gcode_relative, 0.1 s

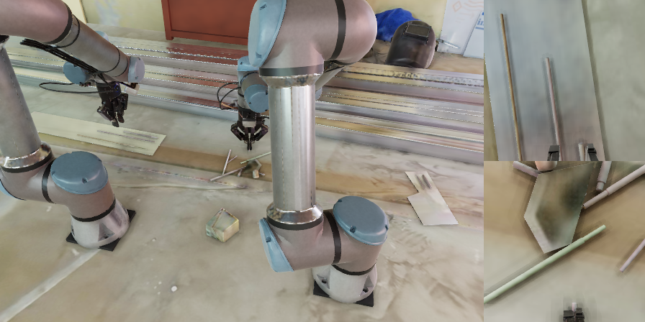R 438 4 13, 0 0 -100, -18 98 0, 3. L 413 486 57, 0 0 -100, 98 -21 0, 24. Camera -533 -204 795, 74 18 -65, 23 -97 0

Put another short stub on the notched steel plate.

T1 G91 G1 X-0.5 Y-0.2 Z4.7 A-0.1 B0.2 C0.0 S0.3
T2 G91 G1 X1.3 Y-4.7 Z3.2 A0.0 B0.2 C-1.2 S23.8
